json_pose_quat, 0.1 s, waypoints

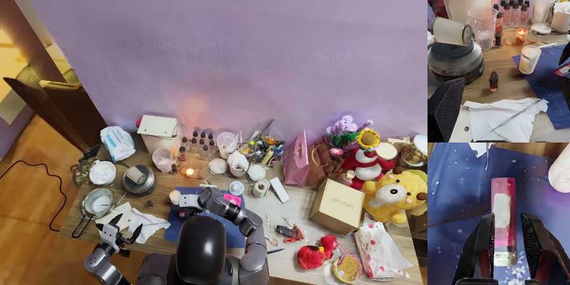R 241 87 49, -11 55 -83, 99 15 -3, 21. L 162 280 162, 89 -36 -28, -37 -93 3, 82. Camera -81 -23 1080, 54 2 -84, 6 -100 1
{"right": {"position": [0.241, 0.087, 0.049], "rotation": [0.231, -0.626, -0.724, -0.178], "gripper": 0.021}, "left": {"position": [0.162, 0.280, 0.162], "rotation": [0.123, 0.789, -0.143, 0.585], "gripper": 0.082}}

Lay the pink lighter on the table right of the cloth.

{"right": {"position": [0.244, 0.041, 0.055], "rotation": [0.222, -0.670, -0.674, -0.219], "gripper": 0.000}}
